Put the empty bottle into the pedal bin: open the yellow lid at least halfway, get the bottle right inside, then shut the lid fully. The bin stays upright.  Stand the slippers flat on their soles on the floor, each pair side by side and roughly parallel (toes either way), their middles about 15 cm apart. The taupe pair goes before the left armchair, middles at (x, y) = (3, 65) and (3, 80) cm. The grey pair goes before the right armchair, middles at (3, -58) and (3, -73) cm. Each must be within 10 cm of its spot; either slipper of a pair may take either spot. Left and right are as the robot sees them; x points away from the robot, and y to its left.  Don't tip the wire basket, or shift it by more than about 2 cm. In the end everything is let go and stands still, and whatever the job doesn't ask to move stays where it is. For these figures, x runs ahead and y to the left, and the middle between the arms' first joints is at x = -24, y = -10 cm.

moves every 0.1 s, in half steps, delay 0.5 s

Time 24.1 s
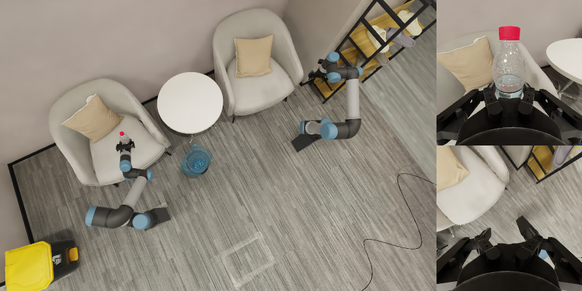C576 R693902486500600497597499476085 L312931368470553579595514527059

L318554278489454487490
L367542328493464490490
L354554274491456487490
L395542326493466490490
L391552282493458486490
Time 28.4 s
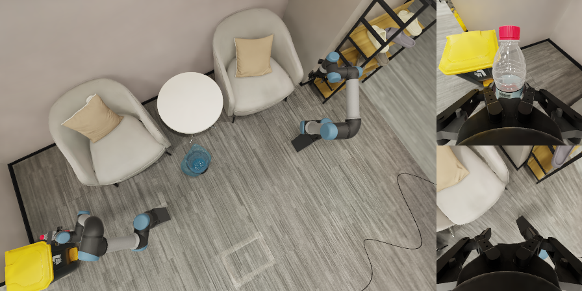C576 R693902486500600497597499476085 L184972182435576493492502600059

L508532395502486500490
L504520434500492500490
L502512464
L499508482
L498504492
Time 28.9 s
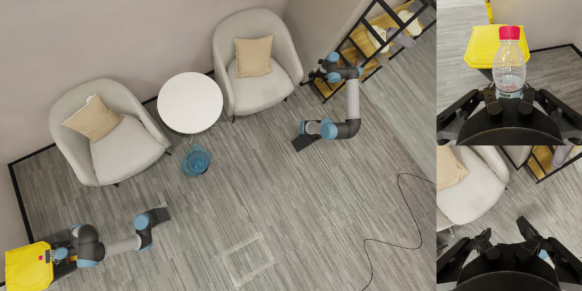C576 R693902486500600497597499476085 L183981149438577483474501597059

L498504496
hold
hold
hold
hold
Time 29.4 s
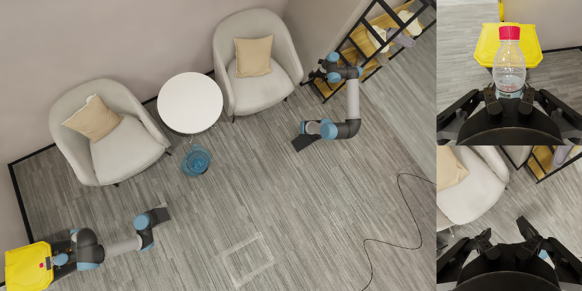C576 R693902486500600497597499476085 L184984138439577480470500595059

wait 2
L494512500
L480550495500500502490
L461606490498500506490
L447670487499500510490
L445726485497502512490
L455762487497502514490
L471712490497502510490
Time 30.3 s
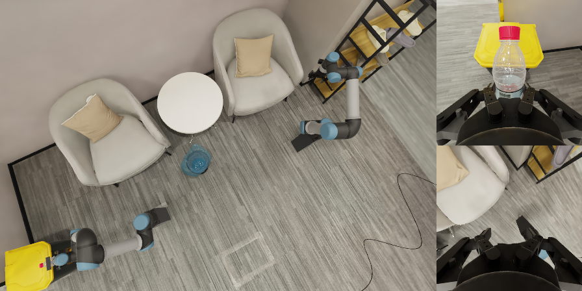C576 R693902486500600497597499476085 L183985138439577480470501595059

L490712493497502510490
L504692496496502508490
L510660497498502508490
L510614499
L508570500
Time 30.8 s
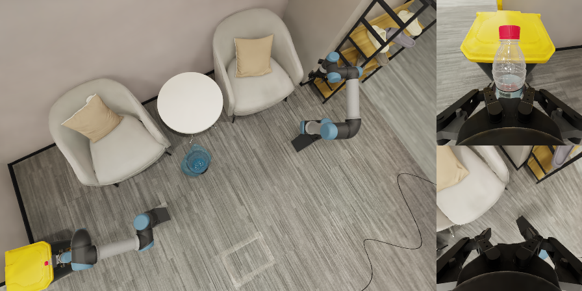C576 R693902486500600497597499476085 L176999136435573480470500595059

L506538500
L504518500
L502508500
hold
L500496500
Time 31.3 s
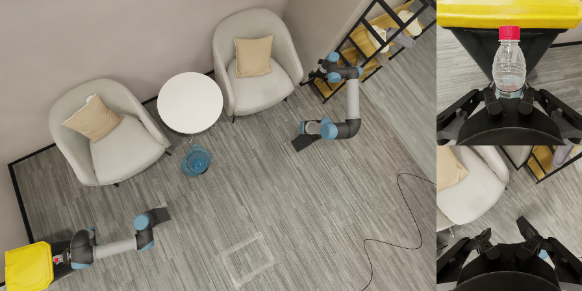C576 R693902486500600497597499476085 L175999136432570480471500596059

L498494500
L498492500
L498492500
L498492500
L498494500
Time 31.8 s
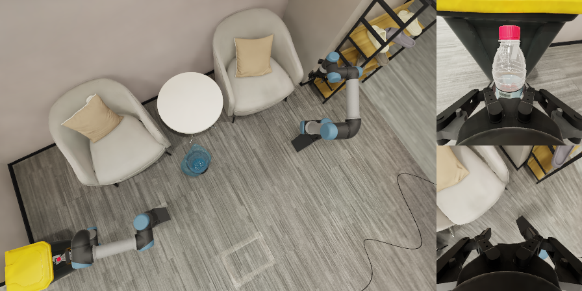C576 R693902486500600497597499476085 L176999136431569480471500596059

hold
hold
hold
hold
L490502497
L480502493
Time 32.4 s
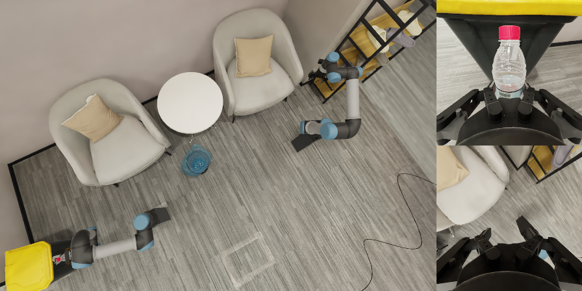C576 R693902486500600497597499476085 L176999135431570480471500596059

L467502492
L461504488
L463504488
L465506488
L469506490
L473506490
L482500493
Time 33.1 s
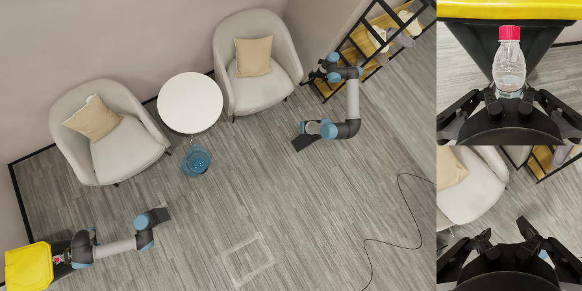C576 R693902486500600497597499476085 L174999135431569480471500596059

L490492495
L496484496
L498474498
L498464498
L500458498
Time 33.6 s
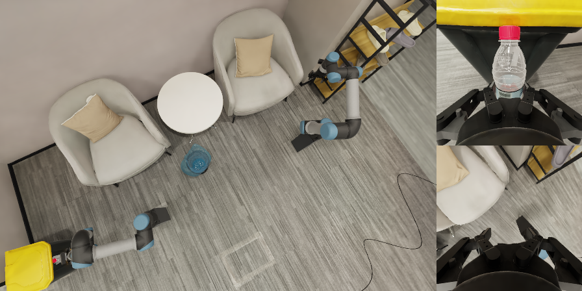C576 R693902486500600497597499476085 L168999134431569480471500596059

L500460498
L498456498
L496454496
L496452496500500498490
L496452496
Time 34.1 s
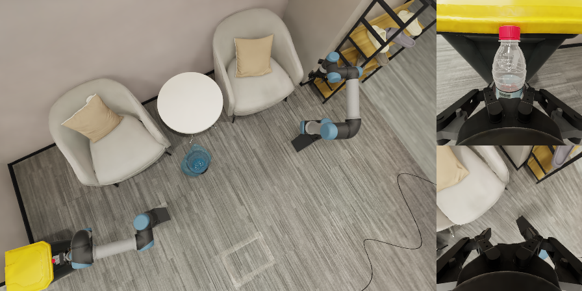C576 R693902486500600497597499476085 L167999133431570480471500596059

L496452496
L494452496
L494450496
L492450496
L494458496
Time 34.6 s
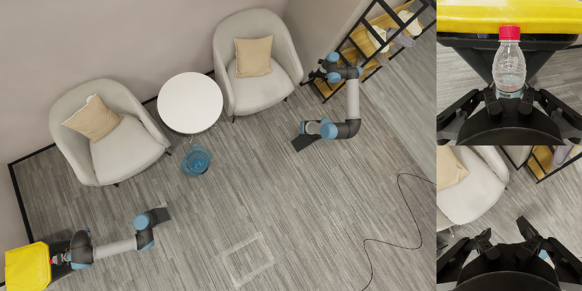C576 R693902486500600497597499476085 L167999133431570480471500596059

L492458494500500498490
L492458494
L490454495
L488452495
L488452495
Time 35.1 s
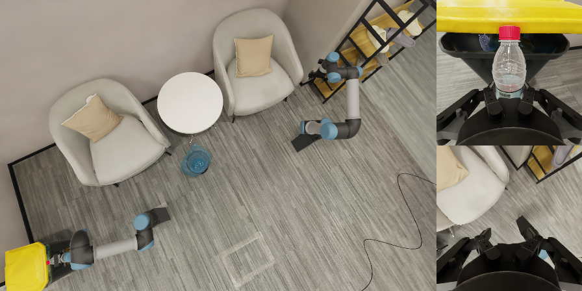C576 R693902486500600497597499476085 L166999133432570480471500596059

L486452493500500498490
L484450493
L484450493
L484448493
L484450493
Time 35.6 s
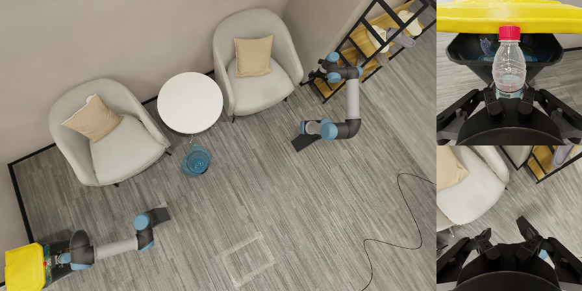C576 R693902486500600497597499476085 L165999133433571480471500596059

L481450491
L479450491500500500490
L479450489
L477450489502500498490
L477452491
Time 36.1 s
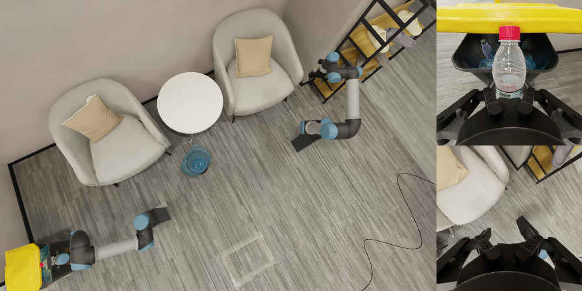C576 R693902486500600497597499476085 L163999132434572480471500596059

L477452491
L477452491
L477452491
L477452491
L477452491
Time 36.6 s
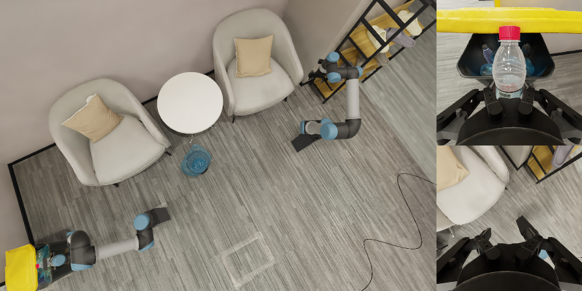C576 R693902486500600497597499476085 L161999131434573480471500596059

L481462491
L488472493
L492482494
L496488496
L496492496
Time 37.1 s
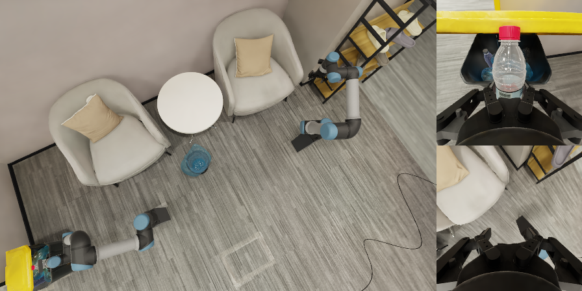C576 R693902486500600497597499476085 L157997130435573481471500596059

L498494496
L498496496
L498496498
hold
hold
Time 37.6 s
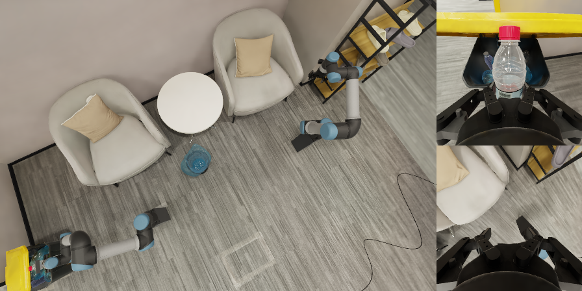C576 R693902486500600497597499476085 L156994130435573481471500596059

hold
hold
hold
L492492498
L484484495
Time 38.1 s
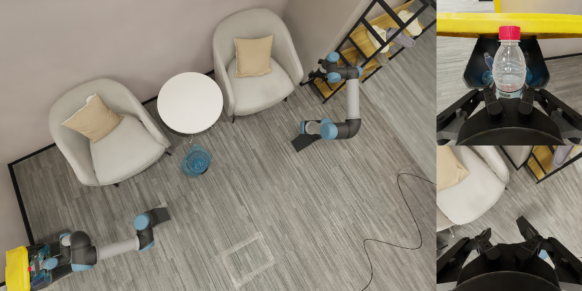C576 R693902486500600497597499476085 L156993129434573481471500596059

L478476493
L471470492498500502490
L469468492
L469466490
L467468490
L469472492498500502490
L467476490498500504490
L465480490498500508490
L463484488497500510490
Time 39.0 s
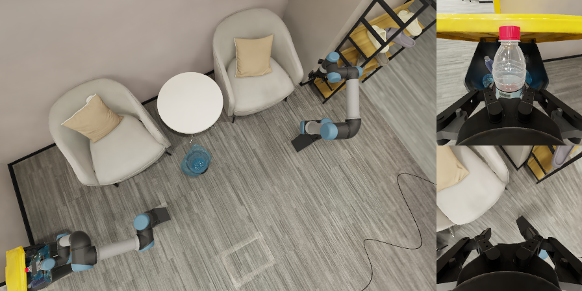C576 R693902486500600497597499476085 L152989128434572480471500596059

L461486488497500510490
L459488486497500510490
L459488486497500510490
L457488487497500512490
L461490488497500510490
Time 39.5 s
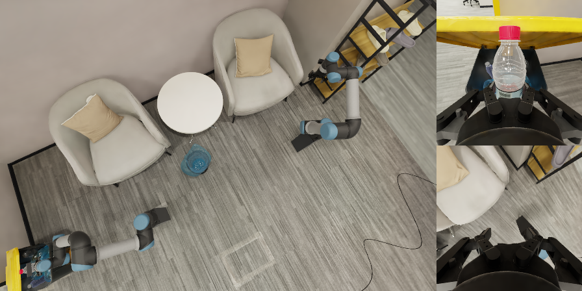C576 R693902486500600497597499476085 L147983127432570480471500596059

L459494486497500512490
L459496486497500512490
L457498487495500514490
L455498487495500514490
L455500487495500514490
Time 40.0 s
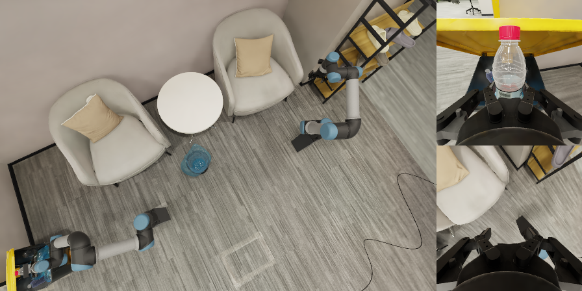C576 R693902486500600497597499476085 L141979125428566478471500596059

L455500485495500514490
L453500485495498516490
L459502486495498514490
L459504486497498514490
L457506487497500514490
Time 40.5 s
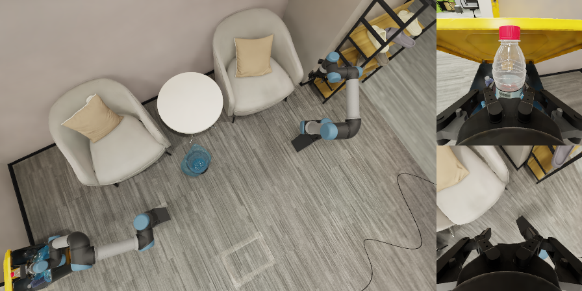C576 R693902486500600497597499476085 L134977123423559477471500596059

L455508487497500514490
L453510487497500514490
L453510487495500514490
L453512487495500512490
L453512487495500512490
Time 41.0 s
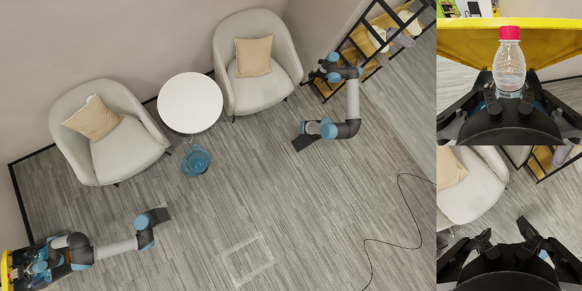C576 R693902486500600497597499476085 L128975121418552475471500596059

L457512487497500512490
L459518486497500510490
L459522486497500510490
L459528486498500508490
L459532488498500508490
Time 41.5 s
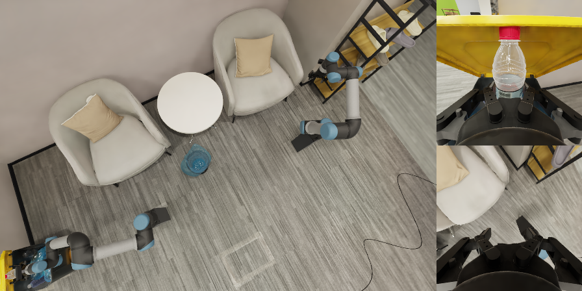C576 R693902486500600497597499476085 L121974119414545474471500596059

L459534488498500506490
L459536488498500506490
L459538486498500506490
L465534488
L474542496504496502490
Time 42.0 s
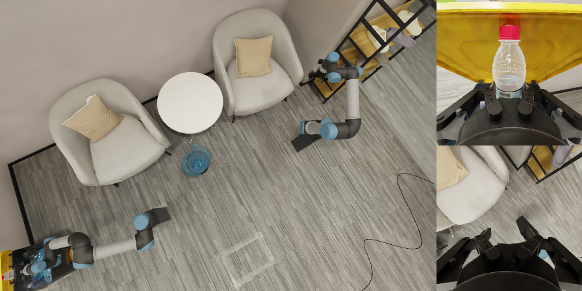C576 R693902486500600497597499476085 L114975117412539473471500596059

L480548505510494499490
L487554511514492497490
L489560517518490495490
L491560519520490495490
L495562518526486494490
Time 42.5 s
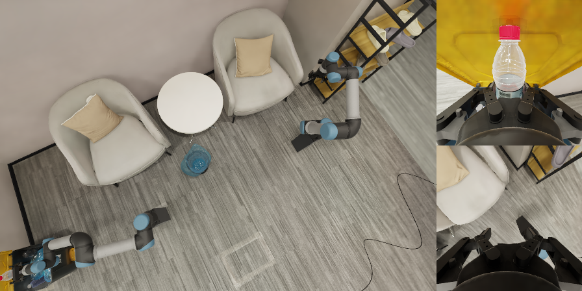C576 R693902486500600497597499476085 L108978115410535473471500596059

L499562518530482494490
L501560516534480494490
L506560506538478496490
L510560495540474498490
L511552489536476498490
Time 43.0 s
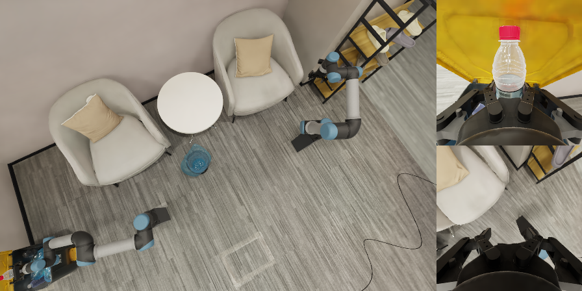C576 R693902486500600497597499476085 L105983116412537472467493594059

L513550483538474498490
L515550479540474498490
L515548479536476498490
L517548479540472500490
L519548479542468499490
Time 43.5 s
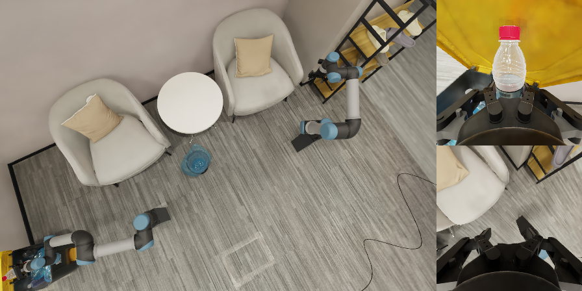C576 R693902486500600497597499476085 L106989117415543470457478588059

L519546485546464499490
L521546489550460499490
L522540493550458501490
L522536495552458501490
L520534497550458501490
